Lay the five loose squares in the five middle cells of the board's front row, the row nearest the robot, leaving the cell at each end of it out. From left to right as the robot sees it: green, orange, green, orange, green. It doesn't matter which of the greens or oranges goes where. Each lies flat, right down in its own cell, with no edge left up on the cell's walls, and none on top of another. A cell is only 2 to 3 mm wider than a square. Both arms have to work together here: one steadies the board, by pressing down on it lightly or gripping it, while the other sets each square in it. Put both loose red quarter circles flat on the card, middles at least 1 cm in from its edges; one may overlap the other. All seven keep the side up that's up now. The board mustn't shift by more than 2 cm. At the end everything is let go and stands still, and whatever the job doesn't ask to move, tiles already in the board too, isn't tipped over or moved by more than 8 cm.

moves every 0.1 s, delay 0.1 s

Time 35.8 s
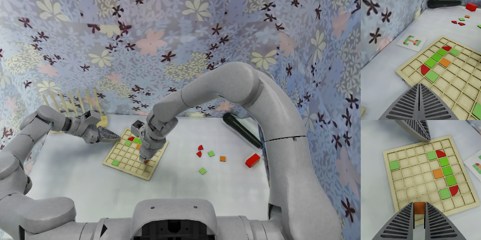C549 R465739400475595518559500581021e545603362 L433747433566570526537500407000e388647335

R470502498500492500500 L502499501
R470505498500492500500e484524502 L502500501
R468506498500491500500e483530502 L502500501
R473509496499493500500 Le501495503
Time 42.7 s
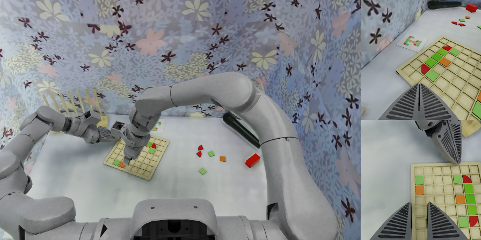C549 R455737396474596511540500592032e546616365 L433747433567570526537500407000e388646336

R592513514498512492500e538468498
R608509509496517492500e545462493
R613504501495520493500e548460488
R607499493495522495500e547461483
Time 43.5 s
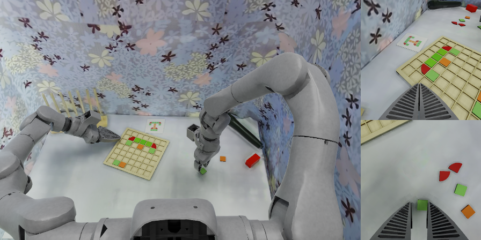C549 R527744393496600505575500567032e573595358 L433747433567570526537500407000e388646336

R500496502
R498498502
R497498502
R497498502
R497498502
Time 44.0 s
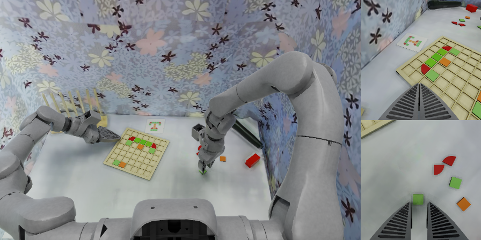C549 R529744393496600505576500565032e575594357 L433747433567570526537500407000e388646336

R498498502
R499499501
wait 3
R498505501
R497511501500501500500
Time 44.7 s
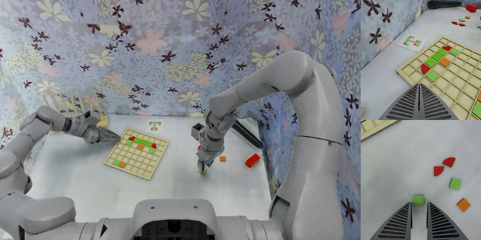C549 R529743393495600506577500564032e575594357 L433747433567570526537500407000e388646336

R497514499
R498514498
R499512498e504513504
R500510498e506512503
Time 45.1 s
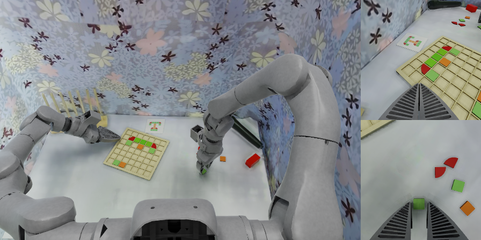C549 R527747394495600506577500563032e574597359 L433747433567570526537500407000e388646336

R502508497
R503507497
R502505498
R502503498
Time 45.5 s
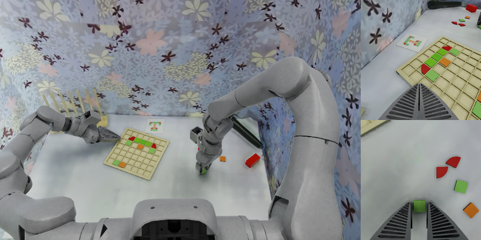C549 R527749394495600506578500563032e575599359 L433747433567570526537500407000e388646336

R502502499
R502502499
R502502499500499500481
R502502498500499500481
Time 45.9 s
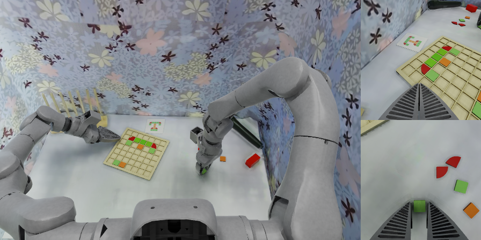C549 R528749394495600506577500563028e575600359 L433747433567570526537500407000e388646336

R501502498499500500490
R500502499500500500493
R500502499500500500493
R500501499500500500493
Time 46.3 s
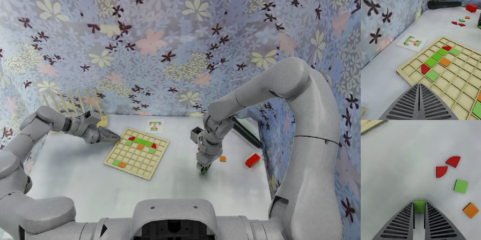C549 R528750394495600506577500564021e576600359 L433747433567570526537500407000e388646336

R500497499
R500493499
R500484499
R500476499
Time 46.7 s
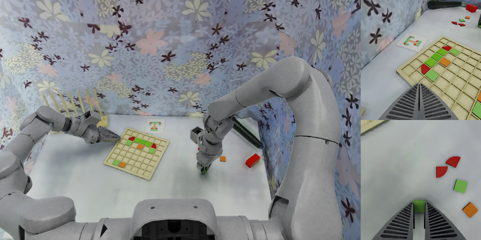C549 R528748393495600506577500564021e576599359 L433747433567570526537500407000e388646336

R499483500
R499492500e504499498
R499498498
R501499499
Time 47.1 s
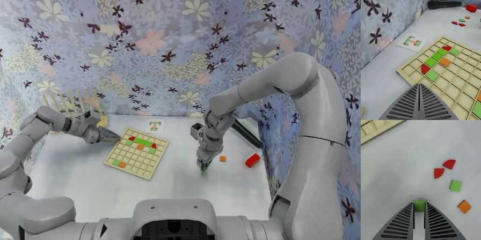C549 R527743394495600506577500563021e577596357 L433747433567570526537500407000e388646336

R502500498
R501500498
hold
hold
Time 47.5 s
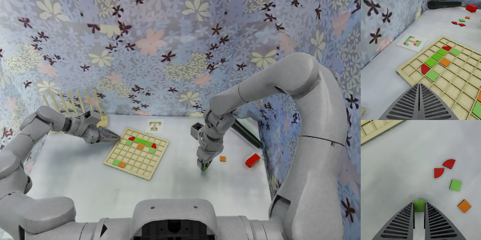C549 R528743394495600506577500563021e577596357 L433747433567570526537500407000e388646336

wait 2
R485498501500498500508
R471496502500496500500
R467496502500495500500
R468498501500494500500
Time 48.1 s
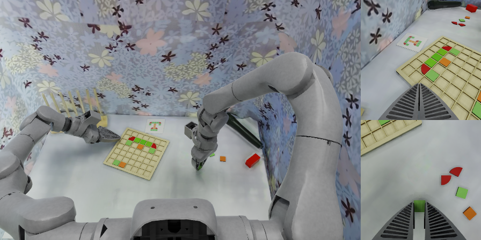C549 R519741394494600506574500567021e572597359 L433747433567570526537500407000e388646336

R465499501500494501500
R462500500500494501500
R476500499500496500500
R476501498500496500500
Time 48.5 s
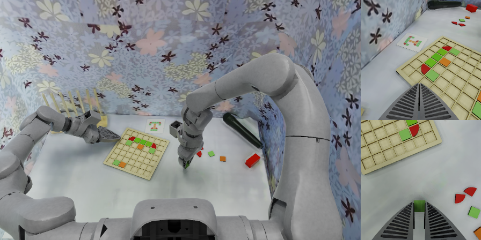C549 R507741395493600507568500573021e563598361 L433747433567570526537500407000e388646336

R468501499500494501500
R461501500500493501500
R477501500500496500500
R477501500500495500500
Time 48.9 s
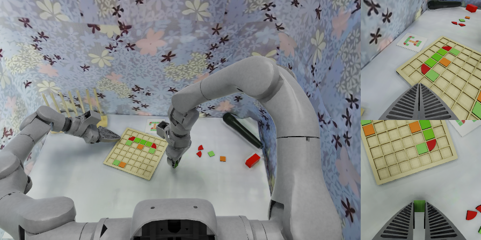C549 R496740395492599507563500578021e556600362 L433747433567570526537500407000e388646336

R469501501500494501500
R461502501500493501500
R477503499500495500500
R476503499500495500500
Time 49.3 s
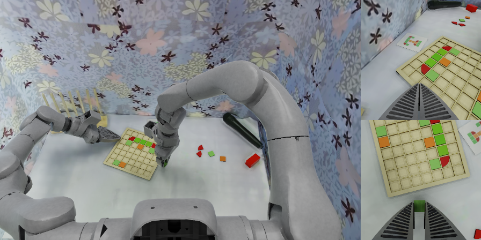C549 R484740395491599506556500583021e547604363 L433747433567570526537500407000e388646336

R469502501500494501500
R461503500500493501500
R476503499500495500500
R475504499500495500500e487522501
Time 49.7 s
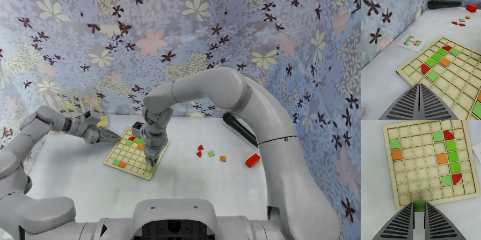C549 R472741396489599506550500587021e539610362 L433747433567570526537500407000e388646336

R468504501500494501500e483528500
R464507499499494501500
R477506497499496500500
R478506496500496501500
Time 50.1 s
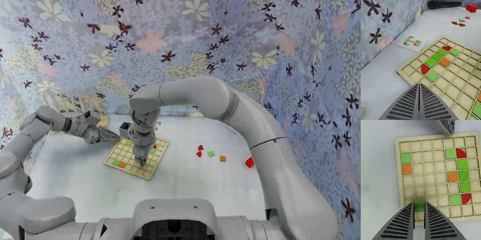C549 R461742397488599505543500590021e532618362 L433747433567570526537500407000e388646336

R477506499500495501500e486525496
R476506498500495501500e484529495
R483509495
R486507496499498500500
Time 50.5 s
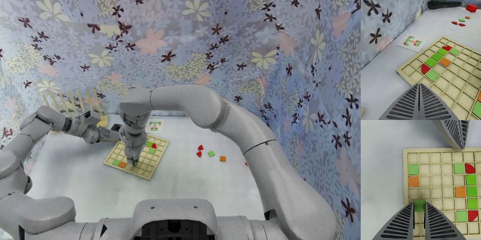C549 R454743397487599506538500592021e527625360 L433747433567570526537500407000e388646336

R489503498
R494505499
R496507499e496517497
R496507499500499500500e497518497
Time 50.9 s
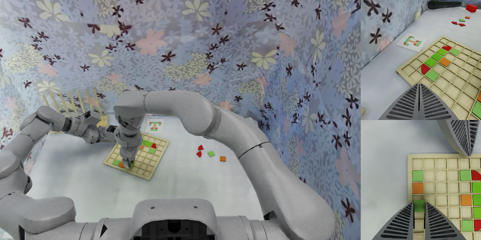C549 R449745397487599506536499593021e523629358 L433747433567570526537500407000e388646336

R497508497
R497506499
R495505498
R496505498500499500500
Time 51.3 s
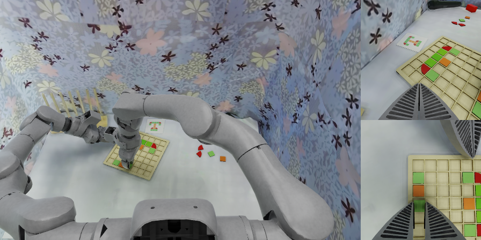C549 R447747397486599505536500593021e521634357 L433747433567570526537500407000e388646336

R499504499
R499502500e497507498
Re498507498
R500502498
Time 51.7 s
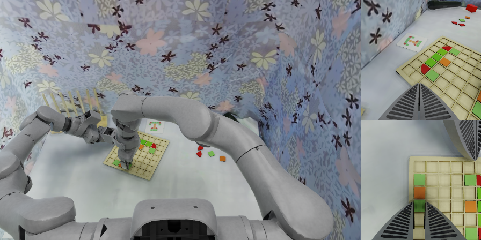C549 R447747396486599505535500594021e520635356 L433747433567570526537500407000e388646336

hold
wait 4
R501500500
hold
hold
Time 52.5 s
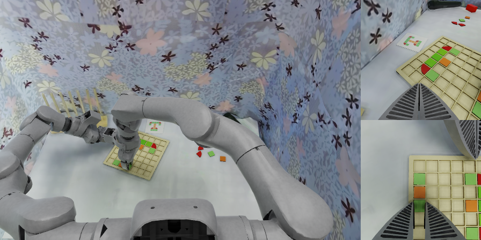C549 R448748397487599505535500594021e521636356 L433747433567570526537500407000e388646336

hold
hold
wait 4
R500500500500500500514
R500500500500500500513
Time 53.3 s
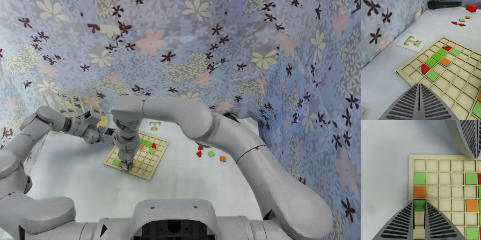C549 R448748397487599505535500594023e521636356 L433747433567570526537500407000e388646336

R500500500500500500508
hold
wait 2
R504488498
R509477497
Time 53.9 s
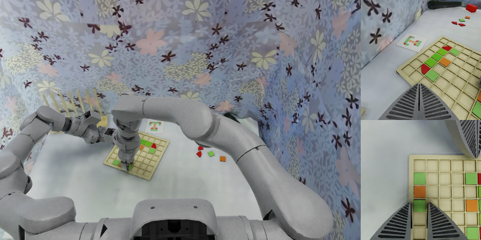C549 R447747395486599504535501594032e524633358 L433747433567570526537500407000e388646336

R524468496
R535465493
R526477499
R510490505
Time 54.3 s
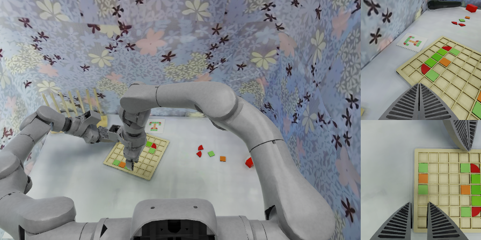C549 R456737392486599504535501594032e532625362 L433747433567570526537500407000e388646336

R501498502
hold
hold
R500499502
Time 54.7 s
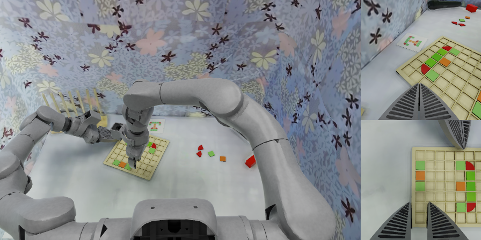C549 R457735393487599505535500594032e536623363 L433747433567570526537500407000e388646336

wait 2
R506501506e502498501
R523505521503499498500e510494502
R549510541507497495500e521488504
R572512551507496493500e532482505
R591511552506494492500e540477504
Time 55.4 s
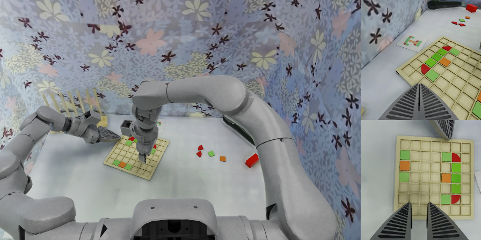C549 R470739403491599510532494595032e541620364 L433747433567570526537500407000e388646336

R606508543503493491500e547473501
R615505526499492491500e549471497
R617503507495492491500e549471492
R610501489492493492500e545473489
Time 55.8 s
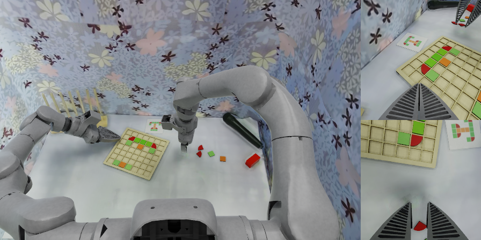C549 R515743418504599511520489597032e558610365 L433747433567570526537500407000e388646336

R594499477490495493500e538478488
R571497473491496495500e529483489
R543498480494497497500e518489492
R518499492497499499500e508495496
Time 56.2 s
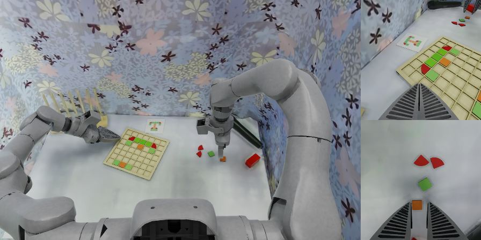C549 R551743410513599499513499599032e572602361 L433747433567570526537500407000e388646336

R505500499
R503501500
R503501499
R503501500
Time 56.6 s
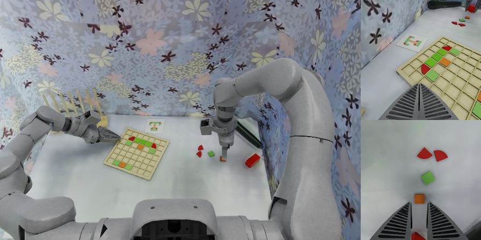C549 R552743409513599498513500599032e573602360 L433747433567570526537500407000e388646336

R502501500
hold
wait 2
R500506500
R500512500
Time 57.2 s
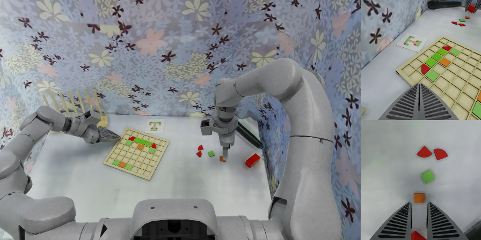C549 R552743409513599498513500599032e573602361 L433747433567570526537500407000e388646336

R500514500
R500514500
R500511500
R500509499e505510501
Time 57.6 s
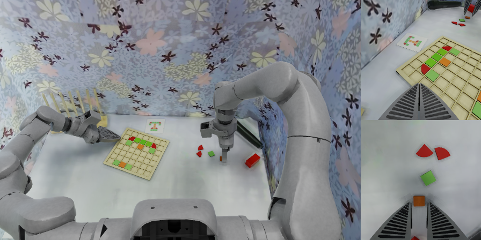C549 R552748409513599498513501599032e573605362 L433747433567570526537500407000e388646336

R500507500e506509501
R500505499
R500503500
hold
